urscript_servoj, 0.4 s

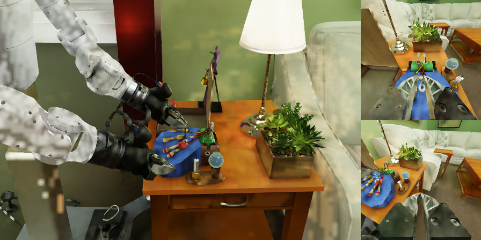R joints -64 -13 20 -97 67 -8 -2, 479 -281 151, 77 36 -53, 42 -91 0, 7. L joints 66 -79 -24 -86 -58 11 68, 510 -6 127, 81 7 -58, 8 -100 -1, 11. Camera 527 -976 681, -2 87 -49, 100 3 0
servoj([-1.1205, -0.2183, 0.3439, -1.6996, 1.1630, -0.1461, -0.0295]) # right
rq_move(239) # right
servoj([1.1601, -1.3732, -0.4223, -1.4963, -1.0200, 0.2002, 1.1891]) # left
rq_move(229) # left

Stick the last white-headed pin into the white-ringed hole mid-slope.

servoj([1.1607, -1.3957, -0.3994, -1.4402, -0.9922, 0.1764, 1.1836]) # left
rq_move(255) # left
